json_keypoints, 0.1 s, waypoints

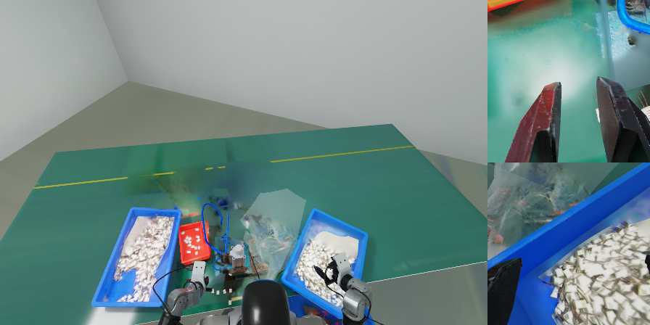R 229 -272 197, 72 37 -59, 40 -91 -9, 82. L 191 221 76, 51 -8 -85, -4 -100 7, 20. Camera -49 69 1094, 67 -1 -74, 1 -100 2
{"right": {"points": [143.2, -316.0, 268.3, 208.9, -225.0, 201.8, 249.4, -318.4, 192.6]}, "left": {"points": [129.6, 231.3, 178.0, 190.5, 201.3, 77.0, 191.9, 241.6, 74.0]}}

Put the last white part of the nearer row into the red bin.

{"right": {"points": [143.2, -316.1, 268.5, 209.1, -225.4, 201.9, 249.5, -318.8, 192.9]}, "left": {"points": [121.8, 223.6, 174.6, 183.1, 192.4, 74.1, 184.5, 234.1, 70.7]}}
